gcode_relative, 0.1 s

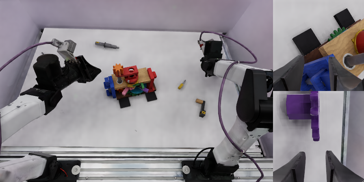R 451 -432 63, 52 -57 -63, 1 -74 68, 22. L 372 156 166, 79 -52 -32, -33 -80 50, 28. Camera -2 3 704, 46 -3 -89, 0 -100 3

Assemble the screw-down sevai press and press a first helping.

T1 G91 G1 X0.0 Y0.0 Z0.0 A0.0 B0.0 C0.0 S22.2
T2 G91 G1 X9.9 Y3.3 Z-4.1 A-1.9 B2.7 C1.9 S27.1
